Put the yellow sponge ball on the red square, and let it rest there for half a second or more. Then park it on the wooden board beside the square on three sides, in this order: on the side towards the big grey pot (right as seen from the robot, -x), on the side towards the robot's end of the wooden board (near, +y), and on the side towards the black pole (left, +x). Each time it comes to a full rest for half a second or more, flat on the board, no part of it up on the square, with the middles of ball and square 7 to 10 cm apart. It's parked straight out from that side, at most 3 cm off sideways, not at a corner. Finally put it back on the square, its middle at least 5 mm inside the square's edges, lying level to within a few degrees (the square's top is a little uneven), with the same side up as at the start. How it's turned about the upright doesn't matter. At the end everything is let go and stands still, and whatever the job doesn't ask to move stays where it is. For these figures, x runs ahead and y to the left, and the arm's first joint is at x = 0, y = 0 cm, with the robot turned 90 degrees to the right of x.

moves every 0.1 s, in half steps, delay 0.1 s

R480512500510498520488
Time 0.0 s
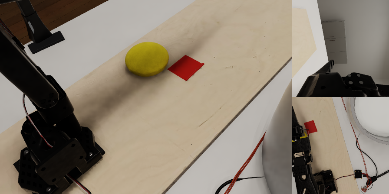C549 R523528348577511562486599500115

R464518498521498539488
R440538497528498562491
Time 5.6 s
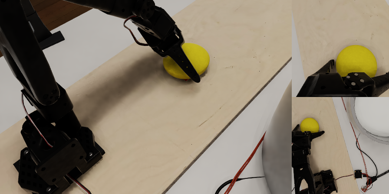C549 R506576342539583539457478588095

R502496504
R502496504
R502496504
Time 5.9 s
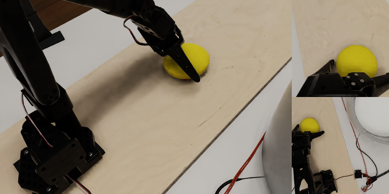C549 R506576342539583540457478588095

hold
hold
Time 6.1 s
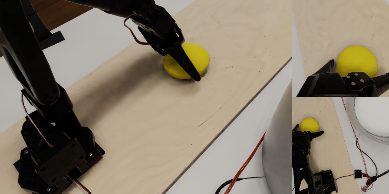C549 R506576342540583540457478588095

hold
hold
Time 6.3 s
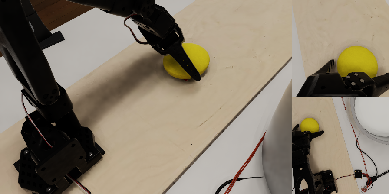C549 R506576342540583540457478588095

R502502494500502500479
R507502488501504498479
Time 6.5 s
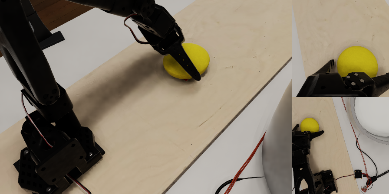C549 R506576342540583540457478588092

R505502486501506498462
R504500488500504500473
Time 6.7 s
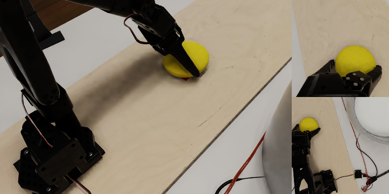C549 R506576342540583540457478588073

R509488484500506500484
R516472482500510500486
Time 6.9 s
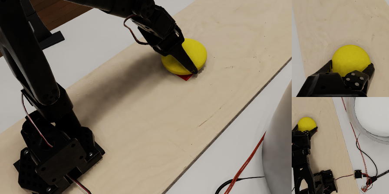C549 R506575341540583540458478588066

R532470471501518498486
R551472463502526497486
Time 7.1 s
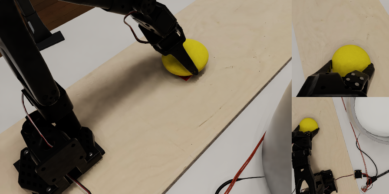C549 R507574339540584537461479590065

R561486453502530497490
R563500450501532498490
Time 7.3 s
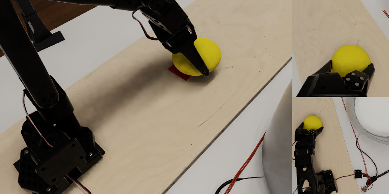C549 R513571336545583534469478593065

R556524450500528500490
R550534458500524500490
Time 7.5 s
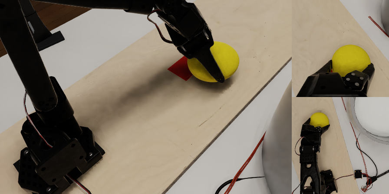C549 R518572331548583530479478595065

R531530473500514500490
R515518487501506496490
